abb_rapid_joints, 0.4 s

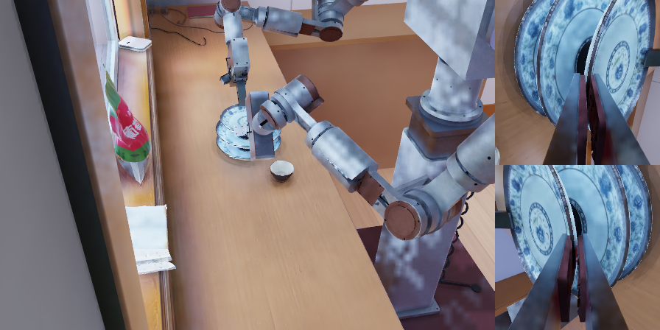R joints 118 -61 -92 -74 77 103 6, 428 -311 96, 1 76 -65, 1 -65 -76, 3. L joints -114 -103 149 -81 -37 60 -58, 429 -156 100, 0 -75 -66, -2 -66 75, 2. Camera 633 935 867, -14 -77 -62, -98 17 0
T_ROB_R: MoveAbsJ [118.4,-61.5,-91.6,-74.3,77.3,103.0,6.1], vmax, fine, tool0;
T_ROB_R: g_MoveTo 3.1;
T_ROB_L: MoveAbsJ [-113.6,-103.5,149.3,-81.0,-37.5,60.4,-57.9], vmax, fine, tool0;
T_ROB_L: g_MoveTo 2.4;

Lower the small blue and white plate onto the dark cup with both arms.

T_ROB_R: MoveAbsJ [118.4,-61.5,-91.7,-74.2,77.3,102.9,6.1], vmax, fine, tool0;
T_ROB_R: g_MoveTo 18.3;
T_ROB_L: MoveAbsJ [-113.3,-103.4,149.4,-81.2,-36.9,60.3,-58.3], vmax, fine, tool0;
T_ROB_L: g_MoveTo 18.0;
